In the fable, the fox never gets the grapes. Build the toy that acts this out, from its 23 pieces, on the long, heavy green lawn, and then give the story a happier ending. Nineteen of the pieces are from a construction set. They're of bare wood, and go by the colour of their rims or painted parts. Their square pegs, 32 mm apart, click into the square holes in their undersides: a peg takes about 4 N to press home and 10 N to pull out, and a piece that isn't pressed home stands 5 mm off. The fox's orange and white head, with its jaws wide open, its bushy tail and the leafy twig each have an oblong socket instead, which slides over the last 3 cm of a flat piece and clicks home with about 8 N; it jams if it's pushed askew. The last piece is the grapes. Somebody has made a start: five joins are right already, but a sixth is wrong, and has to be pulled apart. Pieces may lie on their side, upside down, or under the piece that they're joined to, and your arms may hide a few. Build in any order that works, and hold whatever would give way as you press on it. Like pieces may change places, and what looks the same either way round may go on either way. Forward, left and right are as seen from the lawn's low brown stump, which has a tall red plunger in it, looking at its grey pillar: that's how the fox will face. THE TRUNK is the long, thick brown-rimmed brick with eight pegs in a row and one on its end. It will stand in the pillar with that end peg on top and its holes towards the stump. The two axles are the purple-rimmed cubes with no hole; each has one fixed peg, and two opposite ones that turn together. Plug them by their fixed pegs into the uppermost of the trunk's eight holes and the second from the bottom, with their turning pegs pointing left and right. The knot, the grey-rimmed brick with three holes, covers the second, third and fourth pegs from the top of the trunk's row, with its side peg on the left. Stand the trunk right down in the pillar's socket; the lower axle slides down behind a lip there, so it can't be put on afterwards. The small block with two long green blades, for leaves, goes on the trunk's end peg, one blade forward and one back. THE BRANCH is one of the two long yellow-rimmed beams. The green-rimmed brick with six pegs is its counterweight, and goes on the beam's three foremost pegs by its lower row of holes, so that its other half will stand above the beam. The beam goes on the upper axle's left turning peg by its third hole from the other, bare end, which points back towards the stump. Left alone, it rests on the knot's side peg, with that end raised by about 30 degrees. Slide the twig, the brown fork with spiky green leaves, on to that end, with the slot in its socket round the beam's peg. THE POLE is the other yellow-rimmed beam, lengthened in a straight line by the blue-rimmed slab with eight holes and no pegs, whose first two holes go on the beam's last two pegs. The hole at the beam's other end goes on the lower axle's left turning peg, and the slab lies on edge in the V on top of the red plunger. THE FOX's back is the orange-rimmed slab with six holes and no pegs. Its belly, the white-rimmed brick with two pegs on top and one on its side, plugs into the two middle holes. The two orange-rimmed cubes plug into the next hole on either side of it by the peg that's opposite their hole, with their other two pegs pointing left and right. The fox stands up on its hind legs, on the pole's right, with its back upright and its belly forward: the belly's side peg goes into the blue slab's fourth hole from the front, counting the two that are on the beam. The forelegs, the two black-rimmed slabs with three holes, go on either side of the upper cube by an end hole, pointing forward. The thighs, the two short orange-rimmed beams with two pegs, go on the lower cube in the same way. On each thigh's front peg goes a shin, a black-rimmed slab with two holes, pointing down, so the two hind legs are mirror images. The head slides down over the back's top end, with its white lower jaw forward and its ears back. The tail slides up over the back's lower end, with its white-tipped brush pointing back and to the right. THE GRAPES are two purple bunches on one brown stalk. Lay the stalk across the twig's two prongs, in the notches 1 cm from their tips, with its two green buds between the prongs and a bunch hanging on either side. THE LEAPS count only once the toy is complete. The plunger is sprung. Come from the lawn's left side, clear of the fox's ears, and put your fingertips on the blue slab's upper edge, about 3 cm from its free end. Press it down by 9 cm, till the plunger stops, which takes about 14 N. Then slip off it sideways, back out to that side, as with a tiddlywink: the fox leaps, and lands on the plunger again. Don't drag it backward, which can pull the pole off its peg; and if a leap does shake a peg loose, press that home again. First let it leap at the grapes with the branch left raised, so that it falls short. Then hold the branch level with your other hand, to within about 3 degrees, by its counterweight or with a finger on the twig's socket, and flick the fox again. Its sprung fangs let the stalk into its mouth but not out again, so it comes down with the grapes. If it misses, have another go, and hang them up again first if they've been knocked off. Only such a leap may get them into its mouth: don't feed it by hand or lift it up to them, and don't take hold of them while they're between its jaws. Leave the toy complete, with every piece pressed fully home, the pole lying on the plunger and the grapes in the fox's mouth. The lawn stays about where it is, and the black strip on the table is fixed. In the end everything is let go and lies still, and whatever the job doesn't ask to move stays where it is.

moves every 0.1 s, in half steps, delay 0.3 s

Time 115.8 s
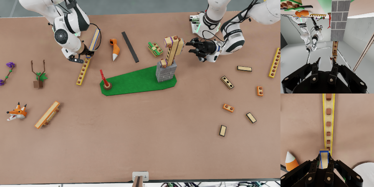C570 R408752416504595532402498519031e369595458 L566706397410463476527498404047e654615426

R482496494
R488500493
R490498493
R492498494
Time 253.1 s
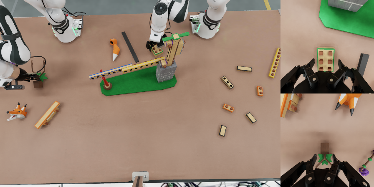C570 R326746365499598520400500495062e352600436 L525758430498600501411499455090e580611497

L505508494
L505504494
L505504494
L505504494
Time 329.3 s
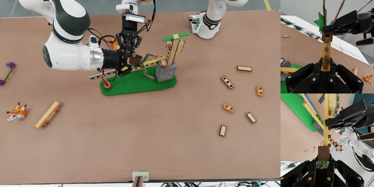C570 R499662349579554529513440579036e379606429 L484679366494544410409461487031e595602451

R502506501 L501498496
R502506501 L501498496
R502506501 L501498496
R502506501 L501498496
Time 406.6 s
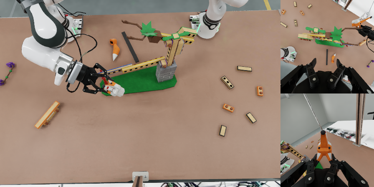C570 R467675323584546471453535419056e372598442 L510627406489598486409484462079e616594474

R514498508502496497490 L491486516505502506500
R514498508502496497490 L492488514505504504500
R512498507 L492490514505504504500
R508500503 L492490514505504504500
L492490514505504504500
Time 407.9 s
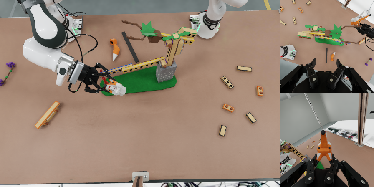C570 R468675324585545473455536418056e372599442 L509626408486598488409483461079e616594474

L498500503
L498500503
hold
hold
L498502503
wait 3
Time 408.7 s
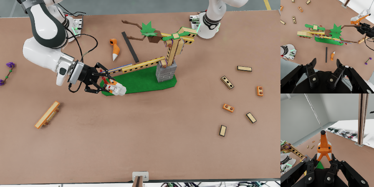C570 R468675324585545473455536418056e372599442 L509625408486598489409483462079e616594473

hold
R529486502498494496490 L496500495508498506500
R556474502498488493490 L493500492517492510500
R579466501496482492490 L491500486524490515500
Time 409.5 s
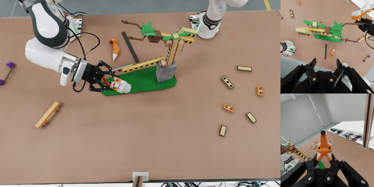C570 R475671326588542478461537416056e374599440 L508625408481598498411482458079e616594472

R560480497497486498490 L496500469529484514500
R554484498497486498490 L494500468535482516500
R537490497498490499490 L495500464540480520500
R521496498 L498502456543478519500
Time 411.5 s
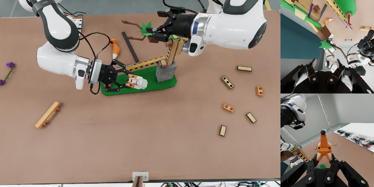C570 R492665326592537488474536411056e379603433 L509630371423538551448509415079e612600443

L507534440519486512500
L509538437518486513500
L509536432518484513500
L510540420521482516500
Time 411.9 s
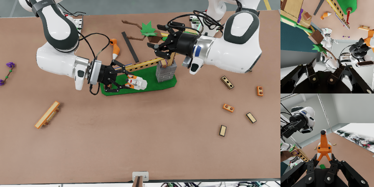C570 R491665325592537488473536411056e379603433 L509636360416524549454516413079e610603436

L509534432517486510500
L508540426517484510500
L507540420516484512500
L507544413519482514500
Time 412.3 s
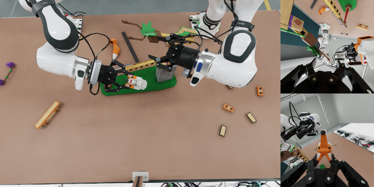C570 R491665325592537488473536411056e379603433 L510642351412514545458521412079e610607429

L508536429514486511500
L509540424514486511500
L509540422516484512500
L511542416516482515500
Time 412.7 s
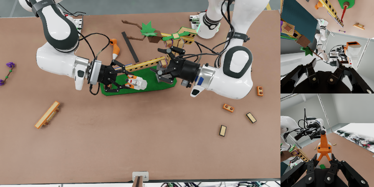C570 R491665325592537488473536411056e379603433 L510648341408504540463526411079e609612422

L510534433514486511500
L506534435513486510500
L503526440511486508500
L502522444511486508500
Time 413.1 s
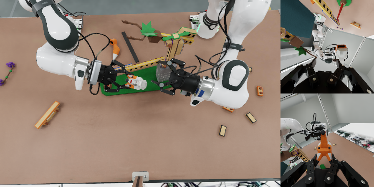C570 R491665325592537488473536411056e379603433 L511654331406496534467531411079e608617416

L502522447510488507500
L502518454508490506500
L496512462506490505500
L490506470506490502500
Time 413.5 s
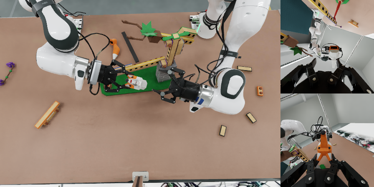C570 R491665325592537488473536411056e379603433 L512659324405490529469533411079e608622411

L485502476506492502500
L483500480504492501500
L483500480504492501500
L483502480504492501500
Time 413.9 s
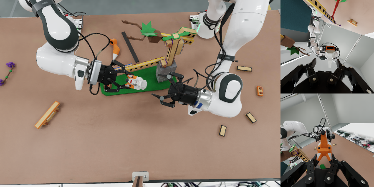C570 R491665325592537488473536411056e379603433 L511661321405487527470534411079e608625408

L487504480506492499500
L492504481506492499500
L496504482506494499500
L498502483506494499500
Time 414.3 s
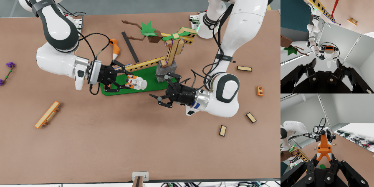C570 R491665325592537488473536411056e379603433 L508661320405486526470534411079e607626408

L499502484506494499500
L498502486506494499500
L498502486504494498500
L498502486504494498500
L498502486504494498500
L498502486504494498500
L498502486504494498500
L500500487506496499500
L503498492
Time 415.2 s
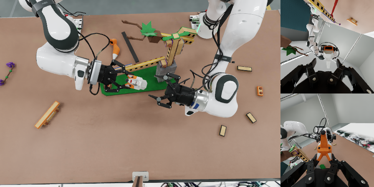C570 R491665325592537488473536411056e379603433 L508661320404486526471535411079e607626408

L506496495
L505498496
L505498496
L504498498
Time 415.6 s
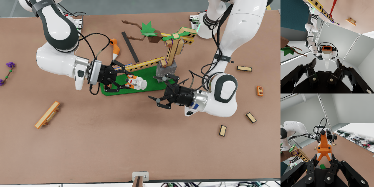C570 R491665325592537488473536411056e379603433 L507662319404486524473535410079e607626408

L504498498
L504498498
L504498498
L505498496
L504500498
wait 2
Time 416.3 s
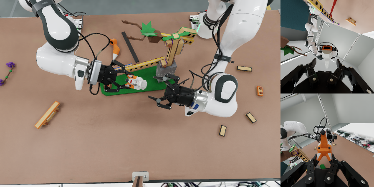C570 R491665325592537488473536411056e379603433 L507661319404486524473536411079e607626408

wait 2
L490500503500498500500
L478498506
L462494511
L449492515
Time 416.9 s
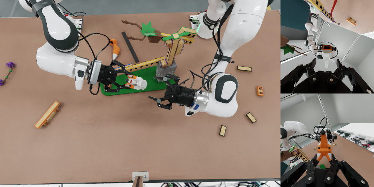C570 R491665325592537488473536411056e379603433 L507661318404486523473537411079e608626408

L441492519
L441492519
L448492516
L456492512
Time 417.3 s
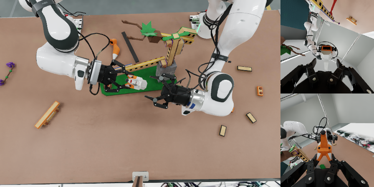C570 R491665325592537488473536411056e379603433 L502661319404485523473537411079e607626408

L467492508
L474492505
L476494505
L480494503
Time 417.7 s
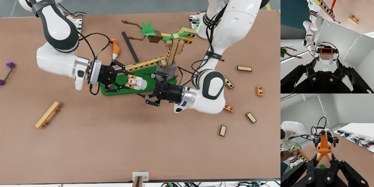C570 R491665325592537488473536411056e379603433 L495660322404485523473538411079e604626409

L479494504
L478494503
L476496505
L480496503
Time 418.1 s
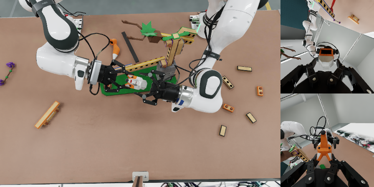C570 R491665325592537488473536411056e379603433 L492659322404485523473537411079e603626409

L486498502
L490498500
L493498500
L493498500
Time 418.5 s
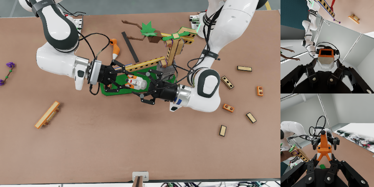C570 R491665325592537488473536411056e379603433 L490659323404485522473537411079e603626409

L493498500
L493498500
L493498500
L493498500
L496500499
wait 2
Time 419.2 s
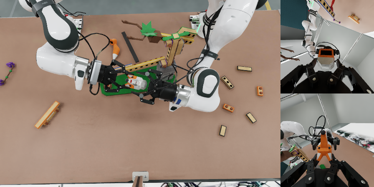C570 R491665325592537488473536411056e379603433 L489659323404485522474537411079e602626409

L503504500
L503502500
hold
hold
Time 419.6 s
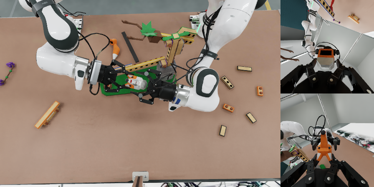C570 R491665325592537488473536411056e379603433 L489659323404486522474536411079e602626409

hold
L499500502500500500460
L499500502500500500460
L499500502500500500460
L502500501500500500460
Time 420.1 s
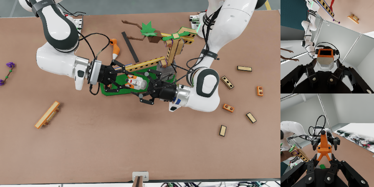C570 R491665325592537488473536411056e379603433 L489659323404486522474536411078e602626409

L502500501498500499460
L502500501498500499460
L502500501498500499460
hold
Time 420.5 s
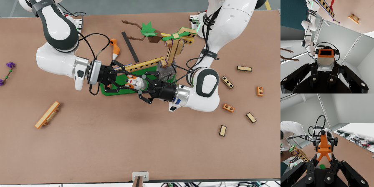C570 R491665325592537488473536411056e379603433 L489659323404486522474536411053e602626409

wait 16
R500502503500500500515
R500502503500500500515
R500502503500500500515
R499502502500500500509
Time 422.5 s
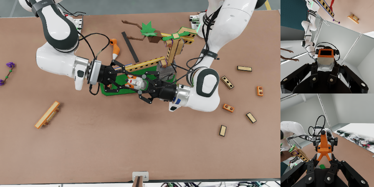C570 R491665325592537488473536411056e379603433 L489659323404486522474536410053e602626409

R497502498 L499502504
R495502496 L496504505
R495502496 L496504505
R495502496 L498502503
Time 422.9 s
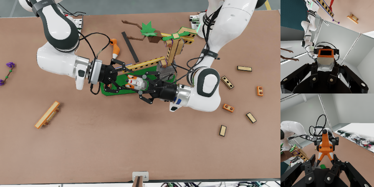C570 R492665326592537489474537411070e379603433 L489658322403487522475536410053e602626410

R495502496 L498502503
R495502496 L498502503
R495502496 L498502503
R482496497 L498502503
R468490499 L498502503
R454484501 L498502503
R448480506 L498502503
R450480510 L498502503
R458482513
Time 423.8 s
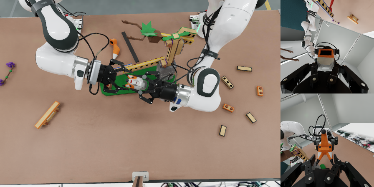C570 R490665325592537488473537411070e378603433 L489659322403487522475536410053e602626410

R466488512
R472490511
R476492509
R477494508
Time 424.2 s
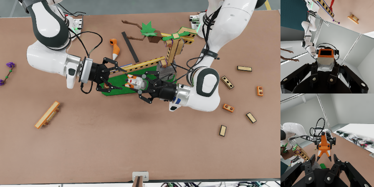C570 R484662325592536487473537411070e376601436 L489659323403487522474536410053e602626410

R475492506
R477492508
R482494507
R488496506
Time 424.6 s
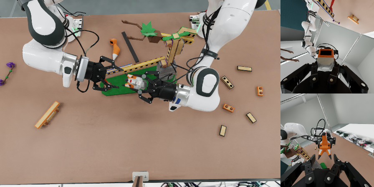C570 R481661326592536487473537411070e374600438 L489659323403487522474536410053e602626410

R491498506
R494498505
R493498502
R496498502
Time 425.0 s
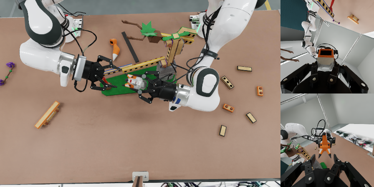C570 R479660327592536487473536411070e373600439 L489659323403487522474536410053e602626410

R496498502
R496498502
R496498502
R496498502
R497496500
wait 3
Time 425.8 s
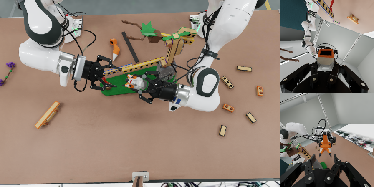C570 R478660327592537488474536411070e373600439 L489659323403487522474536410053e602626410

hold
hold
R482510497499496504487
R466522492497492508487
R442534487492486511488
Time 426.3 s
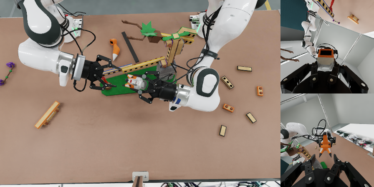C570 R478660327592537488474536410070e373600439 L489659323403487522474536410053e602626410

R429544482490480513500
R442540481490482510500
R442544477487480510500
R443550473484478511500
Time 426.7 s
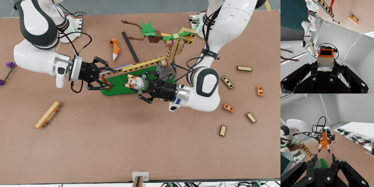C570 R472663327591541492477533409058e372600438 L489659323403487522474536410053e602626410

R440554470483476512500
R457542468486480509500
R455542464486480509500
R453544463484478511500
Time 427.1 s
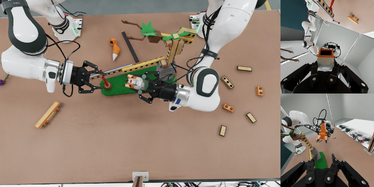C570 R461669327588547499484528405058e370600436 L489659323403487522474536410053e602626410

R444550461483474512500
R457540463487480508500
R454542461487478508500
R449548462484476511500
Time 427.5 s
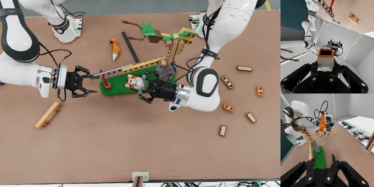C570 R451675325585553505492522403058e369602433 L489659323403487522474536410053e602626410

R440552460483474512500
R456542462486478509500
R453542463486478509500
R449546462483476510500
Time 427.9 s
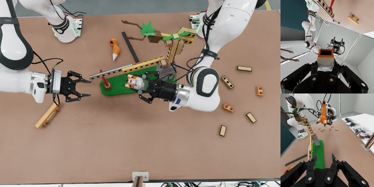C570 R441682323580559511501517401058e368604428 L489659323403487522474536410053e602626410

R440552460482472511500
R455542464487478508500
R451544461487478508500
R446548462484476511500
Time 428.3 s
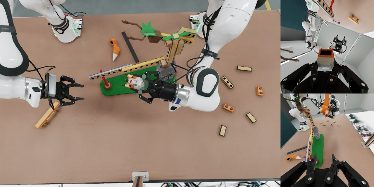C570 R431688321575565515510511401058e367606424 L489659323403487522474536410053e602626410

R439554462483472512500
R455544464486476509500
R453544463487476508500
R449548462486474509500
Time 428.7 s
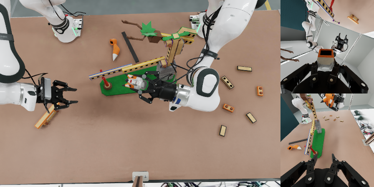C570 R420694319568570519519507402058e366609419 L489659323403487522474536410053e602626410

R437554461483472512500
R452546464486476509500
R452546464486476509500
R447550463486474509500
